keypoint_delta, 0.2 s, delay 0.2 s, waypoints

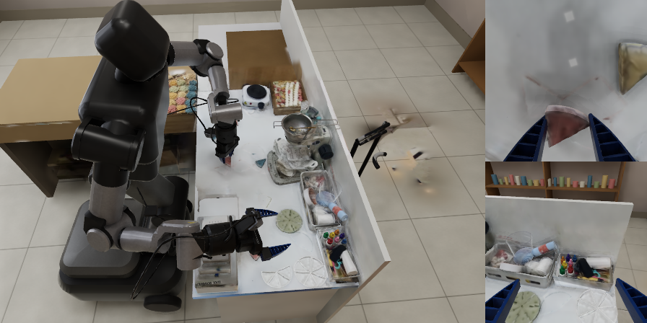R 116 885 424, 92 27 28, 29 1 -96, 102. L -64 1095 871, 0 100 1, 56 -1 83, 42. Camera 1142, 0 79 62, 100 0 0

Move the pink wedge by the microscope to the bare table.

L497510496494500491505499508
